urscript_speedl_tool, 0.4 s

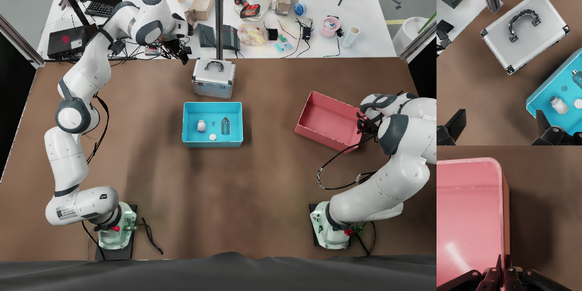R 749 1229 570, -11 99 4, 89 12 -44, 4. L -196 950 832, 10 99 13, 70 2 -71, 88. Camera 1315, -1 93 37, 100 1 0

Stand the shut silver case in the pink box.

speedl(in_tool([0.002, -0.035, -0.131, -0.01, 0.00, -0.09]), a=5) # right
rq_move(255) # right
speedl(in_tool([0.026, 0.001, 0.026, -0.01, 0.14, 0.00]), a=5) # left
rq_move(0) # left
